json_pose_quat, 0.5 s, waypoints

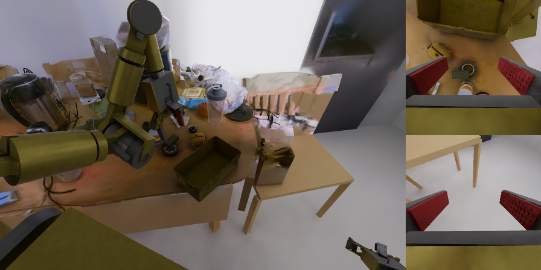R 553 -434 -235, 72 -4 -69, -2 -100 4, 83. L 474 320 139, -3 -17 -99, -98 18 0, 83. Base. Head 23 42. Camera 53 23 578, 68 30 -66, 40 -92 0
{"right": {"position": [0.553, -0.434, -0.235], "rotation": [0.020, 0.920, 0.000, 0.392], "gripper": 0.083}, "left": {"position": [0.474, 0.320, 0.139], "rotation": [0.066, 0.637, -0.766, 0.054], "gripper": 0.083}, "base": [0.000, 0.000, 0.000], "head": [0.410, 0.731]}

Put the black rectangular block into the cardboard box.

{"left": {"position": [0.521, 0.352, 0.096], "rotation": [0.019, 0.640, -0.768, 0.022]}, "head": [0.413, 0.731]}
